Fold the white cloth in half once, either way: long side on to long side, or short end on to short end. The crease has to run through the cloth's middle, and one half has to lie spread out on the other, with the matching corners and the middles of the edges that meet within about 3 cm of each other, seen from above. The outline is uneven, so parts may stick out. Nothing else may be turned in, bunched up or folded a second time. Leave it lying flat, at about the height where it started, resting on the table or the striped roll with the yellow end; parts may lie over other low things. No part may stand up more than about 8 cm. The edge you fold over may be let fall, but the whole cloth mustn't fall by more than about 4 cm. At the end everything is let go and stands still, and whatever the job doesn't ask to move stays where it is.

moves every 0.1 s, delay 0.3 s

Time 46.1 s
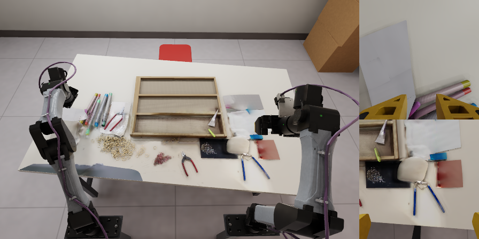C556 R586660349498590544600503500093 L368709415473584546540466585023

L490509500497495499500
L492508497497495500500
L493508494496496500500
L493506494497497500500
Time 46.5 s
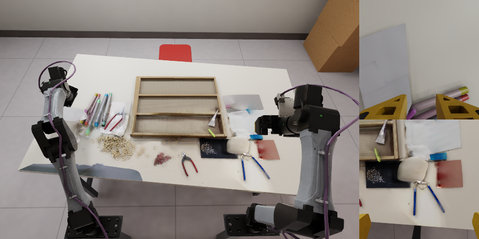C556 R586660349498590544600503500093 L366710418472584546536465586023

L494506495497497500500
L494506495497497500500
L494505496498497500500
L496504497
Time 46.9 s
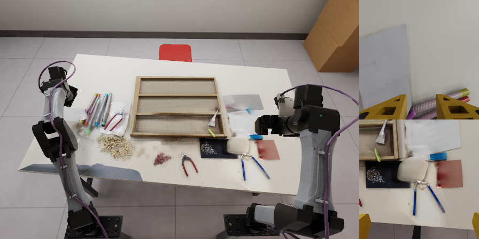C556 R586660349498590544600503500093 L366711417472585545535466587023

L498502498
hold
hold
hold
